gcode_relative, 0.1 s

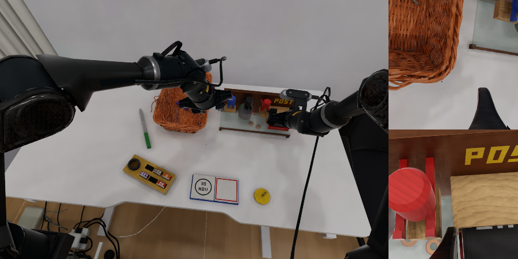R 481 -310 85, 66 -2 -75, -3 -100 0, 86. L 405 -42 197, 37 -23 -90, 9 -95 28, 40. Camera -1 -35 681, 55 6 -83, 10 -99 0

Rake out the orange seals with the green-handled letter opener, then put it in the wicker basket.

T1 G91 G1 X1.2 Y0.2 Z0.1 A0.1 B-0.2 C0.0 S86.4
T2 G91 G1 X-15.2 Y24.3 Z-6.2 A-1.8 B0.5 C1.7 S33.6
